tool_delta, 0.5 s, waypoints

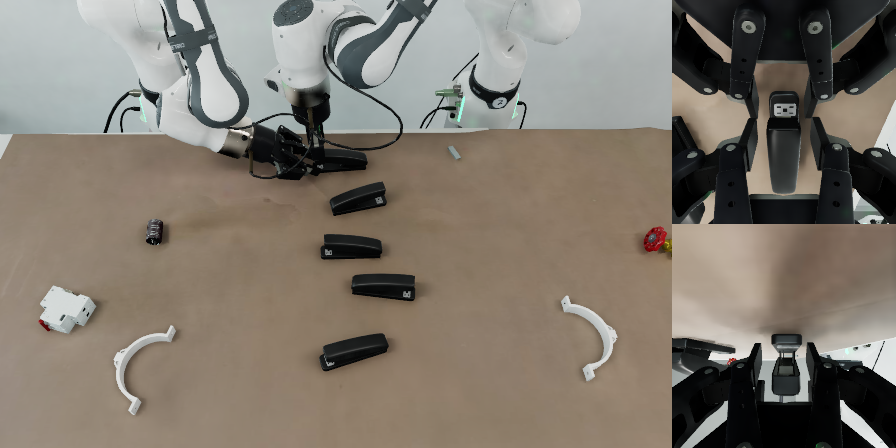R -34 869 782, 84 53 8, -10 1 100, 45. L -25 838 786, 10 99 1, -11 0 99, 46. Camera 891, 1 81 58, 100 -2 0

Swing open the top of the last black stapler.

R503501508499500500500 L503499497500500500499
